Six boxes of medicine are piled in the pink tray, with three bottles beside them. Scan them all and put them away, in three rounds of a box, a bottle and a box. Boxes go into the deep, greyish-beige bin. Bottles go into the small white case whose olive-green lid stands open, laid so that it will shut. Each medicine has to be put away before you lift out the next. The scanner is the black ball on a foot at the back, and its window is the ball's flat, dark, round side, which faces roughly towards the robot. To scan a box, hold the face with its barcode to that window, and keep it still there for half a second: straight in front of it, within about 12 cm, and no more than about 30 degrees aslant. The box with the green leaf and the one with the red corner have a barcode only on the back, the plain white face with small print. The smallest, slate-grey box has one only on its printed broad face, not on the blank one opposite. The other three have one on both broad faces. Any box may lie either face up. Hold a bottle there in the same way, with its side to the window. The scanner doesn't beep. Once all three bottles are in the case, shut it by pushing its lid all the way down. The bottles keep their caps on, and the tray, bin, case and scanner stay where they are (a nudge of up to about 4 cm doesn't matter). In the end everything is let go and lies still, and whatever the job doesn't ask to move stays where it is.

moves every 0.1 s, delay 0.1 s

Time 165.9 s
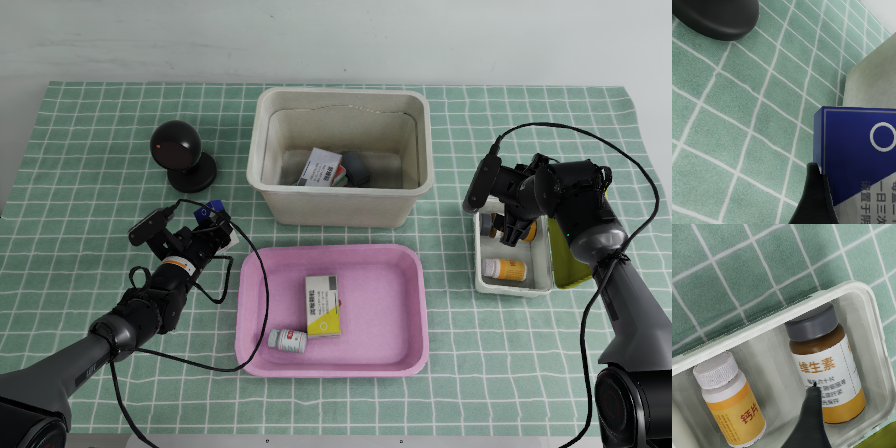C563 R572676353504592539537462585057 L446684352516548586578440519043

L465493517515479495500
L464493516515479496500
L464494514515479496500
L466494513515479497500
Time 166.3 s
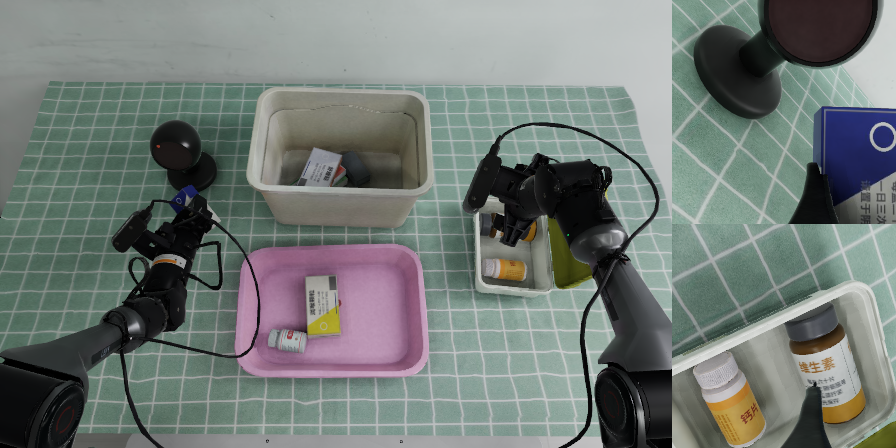C563 R572676353504592539537462585057 L436683358499533594569432525043

L476494509511485498500
L479492508510487498500
L483491508510488498500
L483492508510488498500
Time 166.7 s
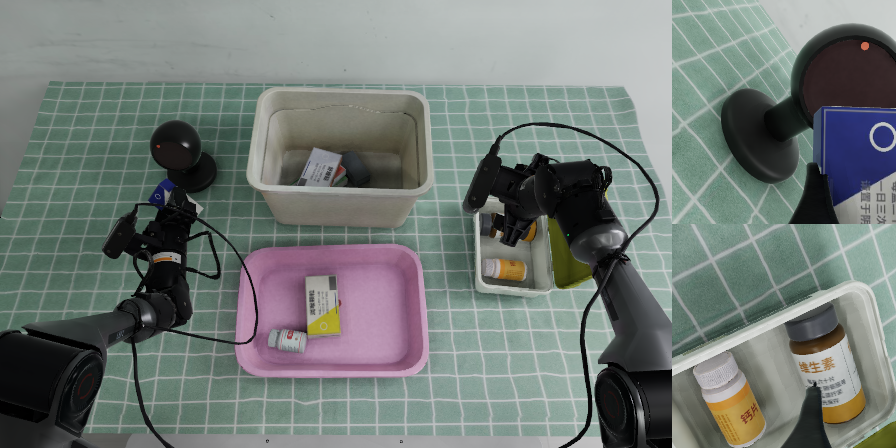C563 R572676353504592539537462585057 L427682361482524596563428529043

L487493506509490498500
L489494505508492498500
L491495504507493498500
L492495504506494499500
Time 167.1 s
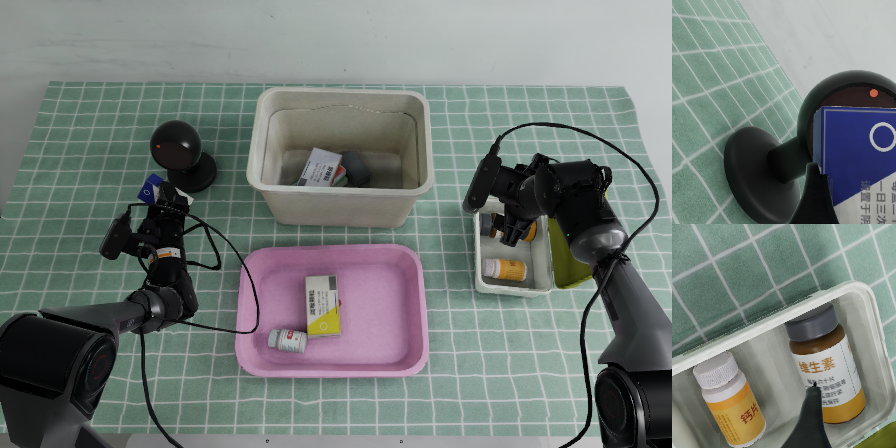C563 R572676353504592539537462585057 L422682363473517595558425530043

L492495504506494499500
L492495504506494499500
L493495504506494499500
L495495502505496499500
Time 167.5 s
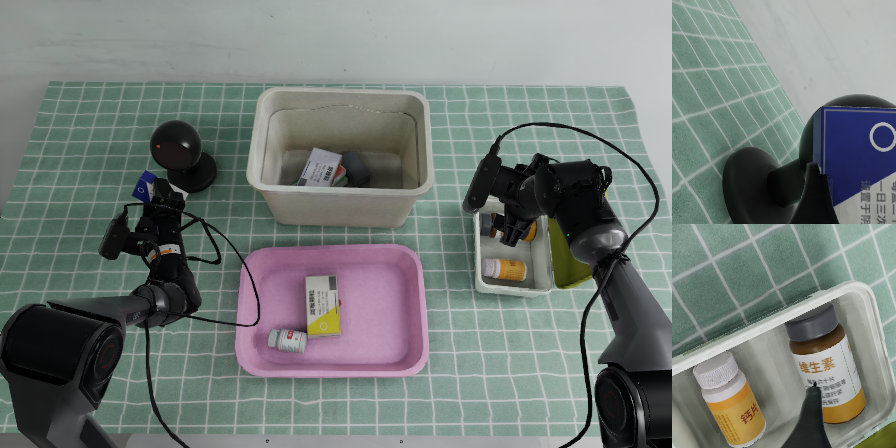C563 R572676353504592539537462585057 L420681364467513593555422531043

L498496501503497500500
L500496500
L501497500
L501497500
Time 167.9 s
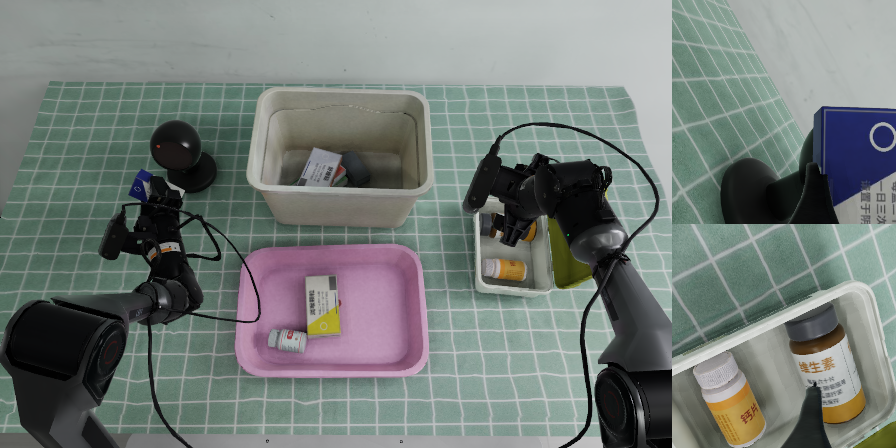C563 R572676353504592539537462585057 L419681364464512593553421531043

L501497500
L501497500
hold
hold
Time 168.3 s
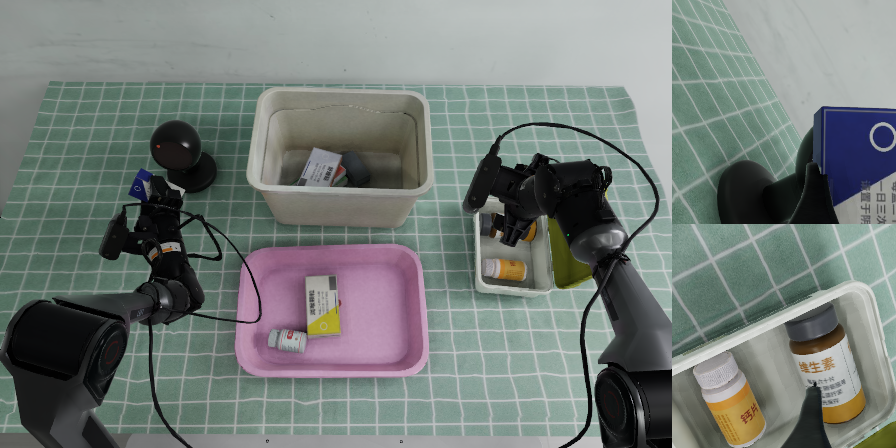C563 R572676353504592539537462585057 L419680364464511593554421530043

hold
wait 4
L507495503498505501500
L515490507496510503500
L524483510493515504500
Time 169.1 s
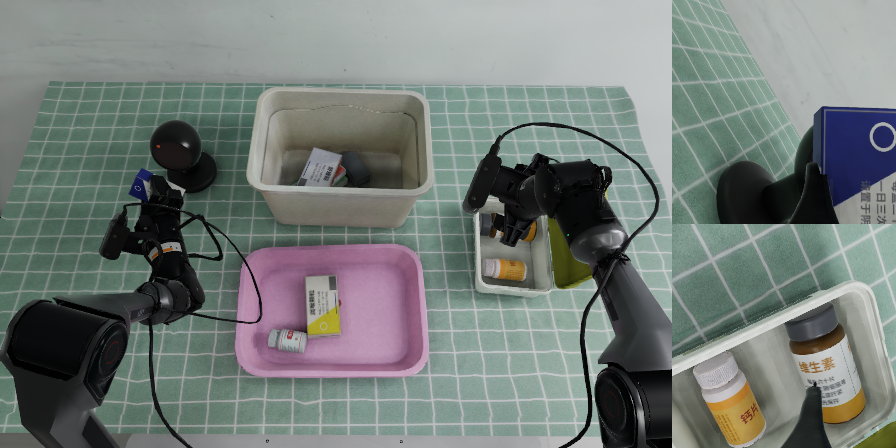C563 R572676353504592539537462585057 L420680365465511593555422530043

L531477513491519506500
L533474513490521507500
L534474512489522508500
L534475511489522508500
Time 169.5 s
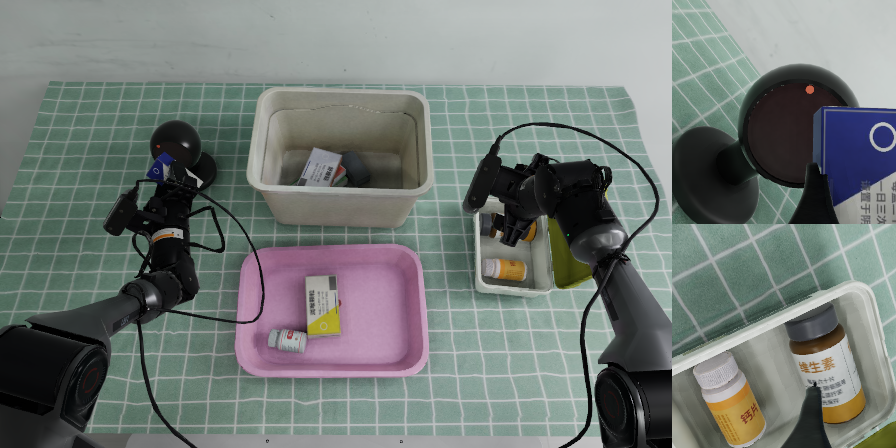C563 R572676353504592539537462585057 L430673369484518597565428525043

L534475510489521508500
L534475509489521509500
L533475508489520510500
L532475508489519510500
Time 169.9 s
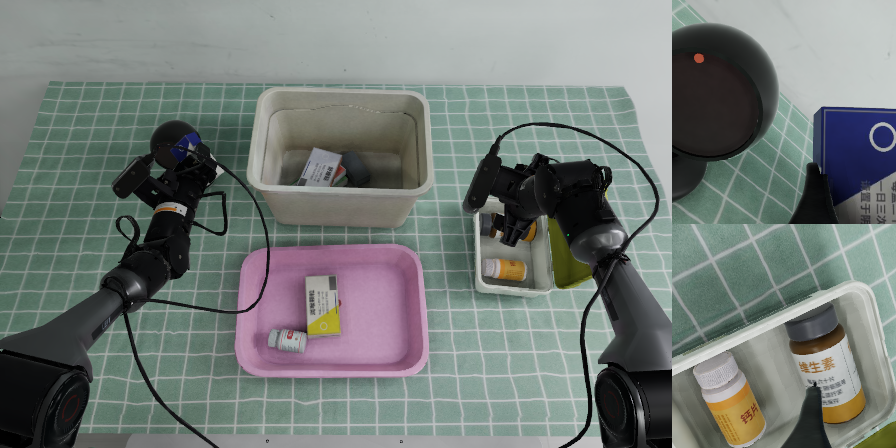C563 R572676353504592539537462585057 L442666373505529596575436516043

L532474507489518509500
L533475507489517510500
L534477506489516511500
L536488505488516512500
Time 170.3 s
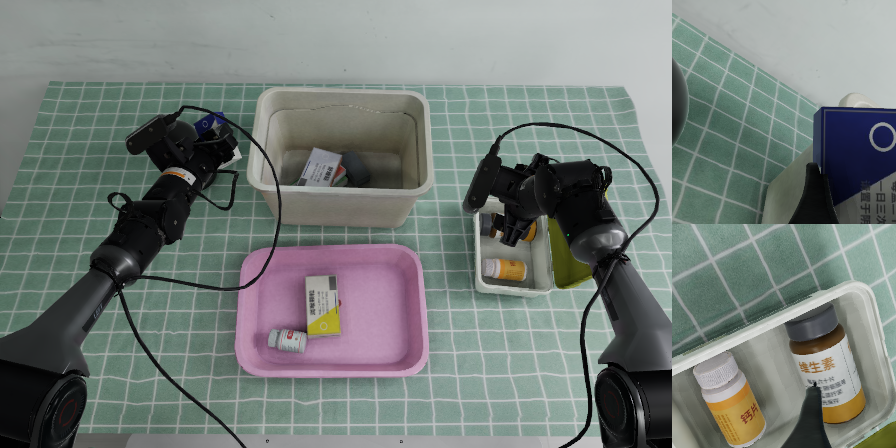C563 R572676353504592539537462585057 L452656378520539590583445506043

L539500504485516514500
L539510504485514515500
L538514504486513516500
L534519505488511516500
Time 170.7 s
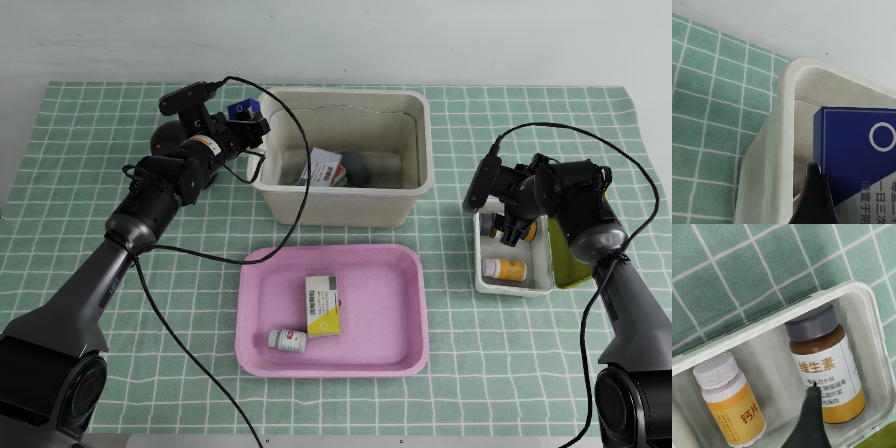C563 R572676353504592539537462585057 L466654381528553580591458496043

L532522505489510516500
L529526506490509516500
L527527506491509516500
L525529506492509516500
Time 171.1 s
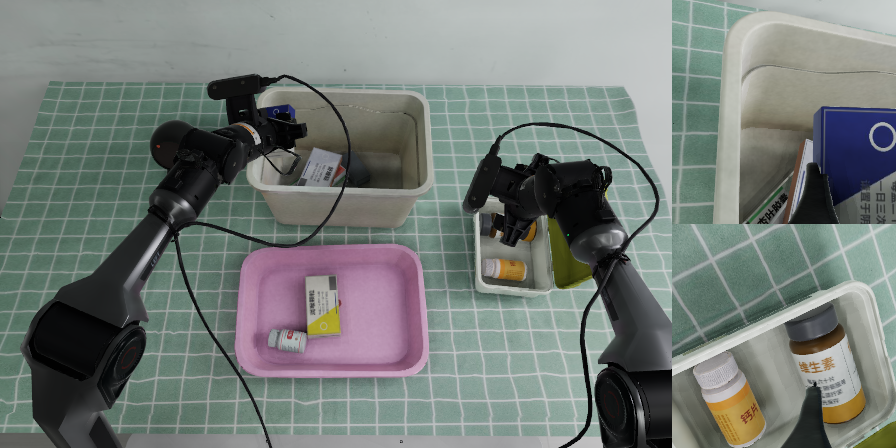C563 R572676353504592539537462585057 L479661383528566570595473488043

L524529506492509516500
L523530505493509516500
L521531505493508516500
L517534505493508515500
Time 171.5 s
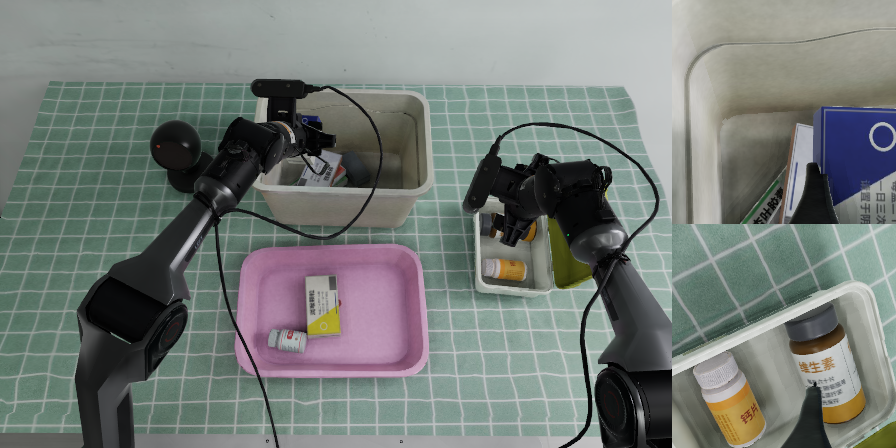C563 R572676353504592539537462585057 L489671386524574562597487478043

L513536505493507513500
L505536504492506511500
L499533502493505509500
L496524501494503506500
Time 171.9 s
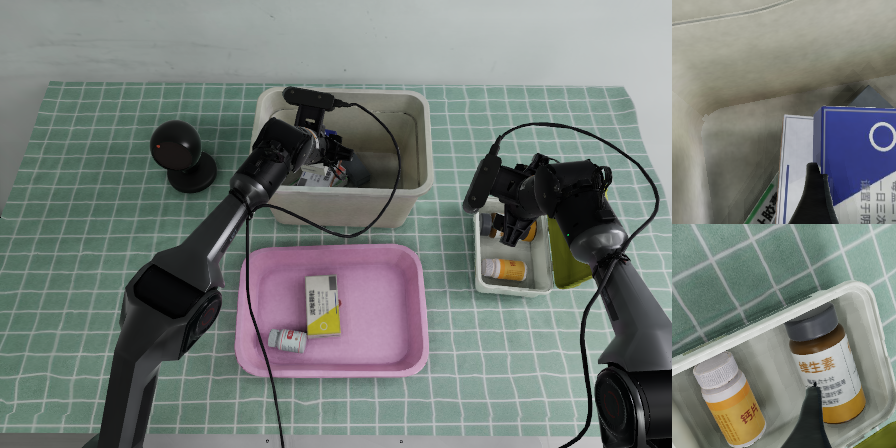C563 R572676353504592539537462585057 L494683389519581555595498470043

L495519500495501504500
L494515500495500503500
L494513499496500502500
L494511498496500502500
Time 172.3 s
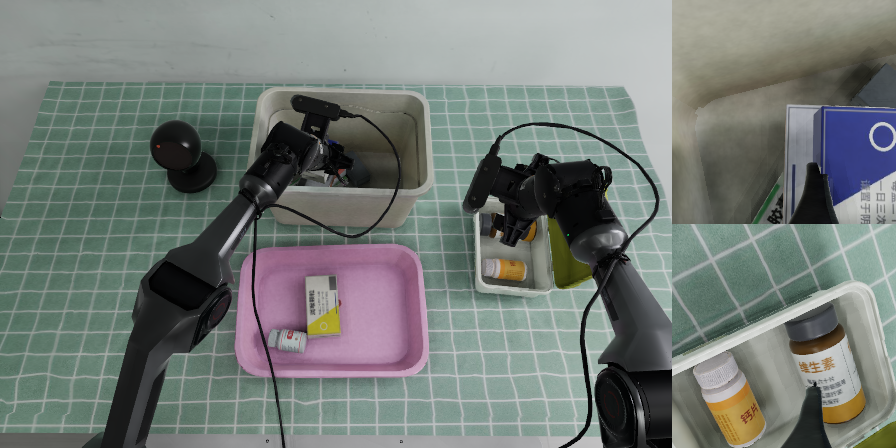C563 R572676353504592539537462585057 L495690389517584551594501466043

L494508498497499501500
L493508499497499501500
L493508499496498501500
L493509499496498501500
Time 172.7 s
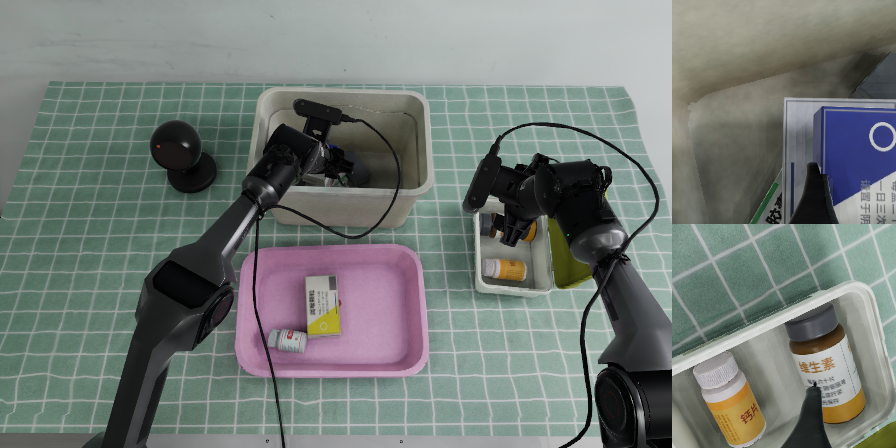C563 R572676353504592539537462585057 L495693389517585549594501465043

L493509499496498501500
L493506498497498501500
L493502498
L493500498
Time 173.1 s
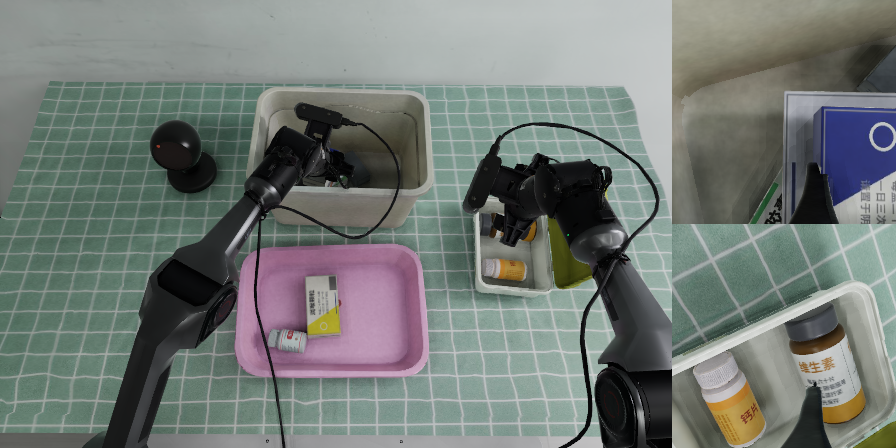C563 R572676353504592539537462585057 L495696389516586548594501465043

L493500498
L493500498
L493500498
L494500498
L495499499
L497498499
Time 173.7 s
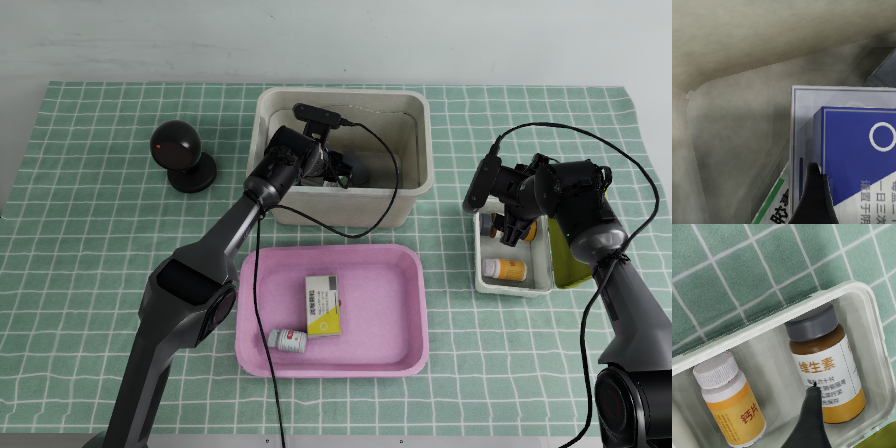C563 R572676353504592539537462585057 L494697389516587547594502466043

L499497500
L500497500
L500497500
L500498501
L500498501
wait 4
L500499500500500500520
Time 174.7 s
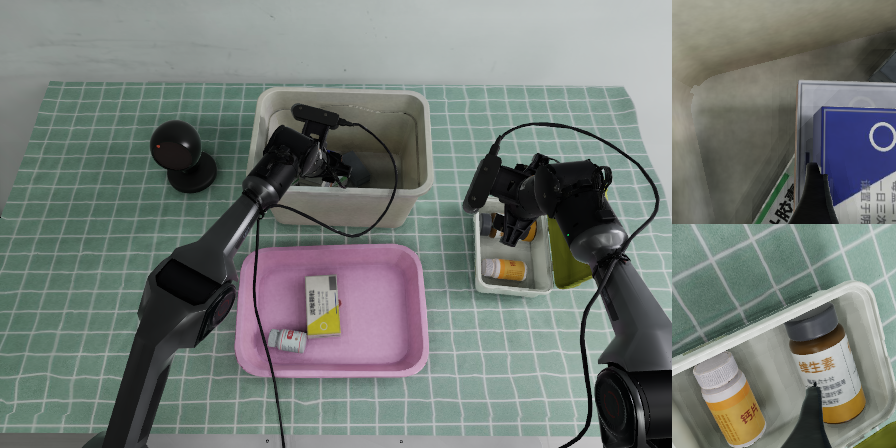C563 R572676353504592539537462585057 L493697388515587546594502466043

L500499500500500500520
L500499500500500500512
hold
hold
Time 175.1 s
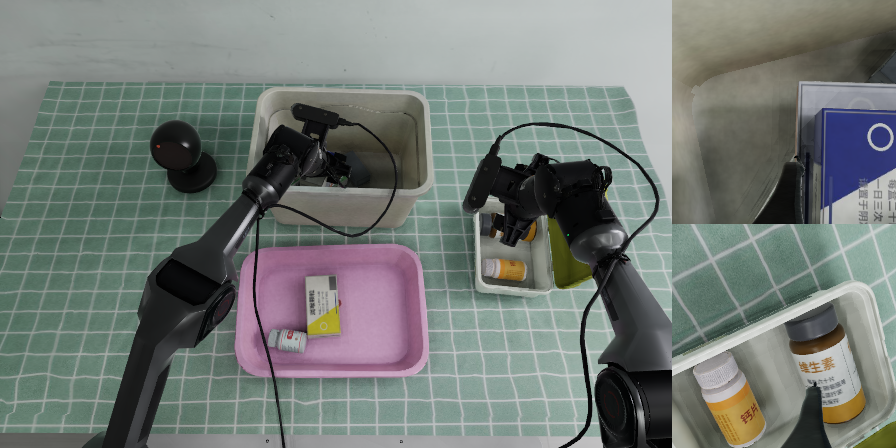C563 R572676353504592539537462585057 L493696389515587546594502467061

hold
L500494500501500499500
L500487500502500499500
L501478499504501499500
L502473497504501499500
L502469493504504500500
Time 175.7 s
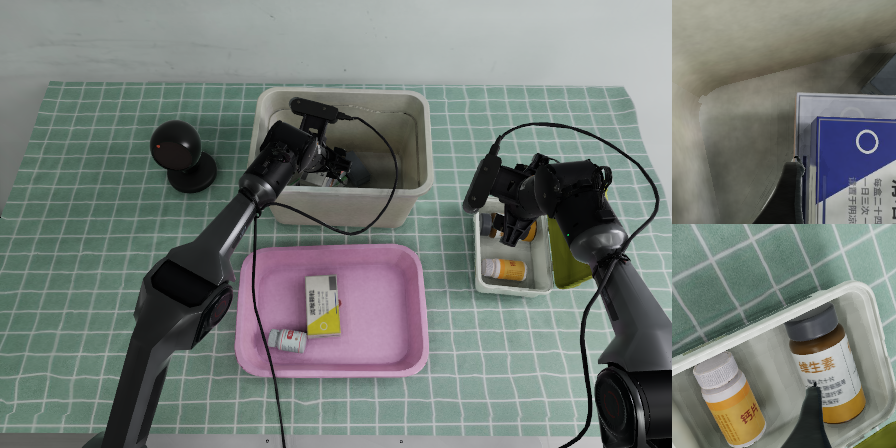C563 R572676353504592539537462585057 L493691389516586549594501467061

L502468489503506501500
L500468484501509502500
L499470480500511503500
L498473474499513504500
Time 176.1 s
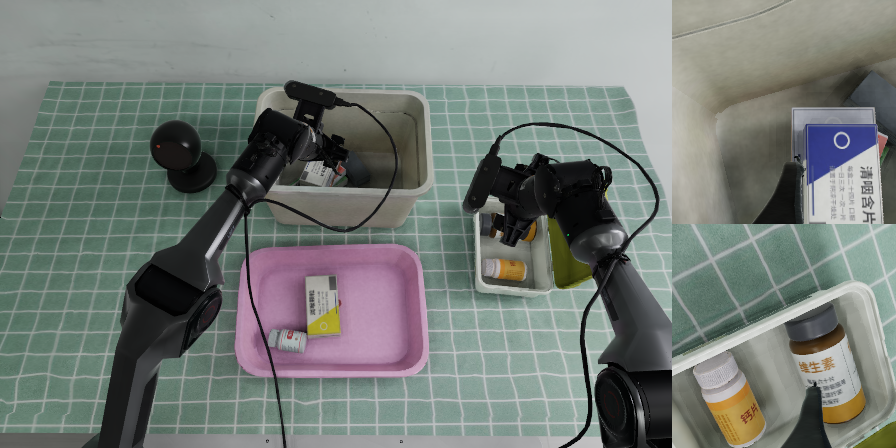C563 R572676353504592539537462585057 L493678386519583552592502462061

L498475471498514504500
L497478469498515505500
L496480467497516505500
L495485464497517506500
